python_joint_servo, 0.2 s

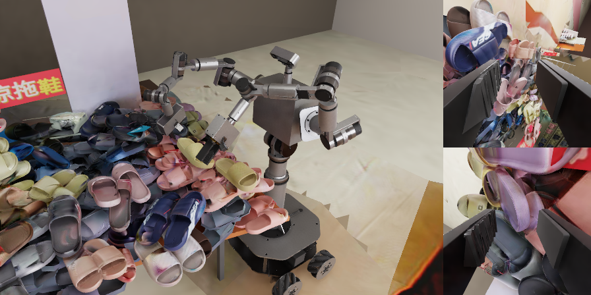R joints 10 70 9 -40 98 121 -64, 423 -261 278, -33 -33 -89, 89 20 -40, 47. L joints -76 61 -138 98 -107 -67 -6, 550 214 452, 75 6 -66, 63 25 74, 40. Camera 1066 1092 1197, -46 -68 -56, -83 56 0
right.servo_j([0.177, 1.230, 0.151, -0.692, 1.708, 2.116, -1.125])
right.gripper.move(0.047)
left.servo_j([-1.329, 1.060, -2.412, 1.702, -1.875, -1.172, -0.099])
left.gripper.move(0.040)

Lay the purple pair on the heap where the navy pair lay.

right.servo_j([0.163, 1.225, 0.149, -0.714, 1.712, 2.103, -1.112])
left.servo_j([-1.322, 1.071, -2.413, 1.707, -1.868, -1.170, -0.110])
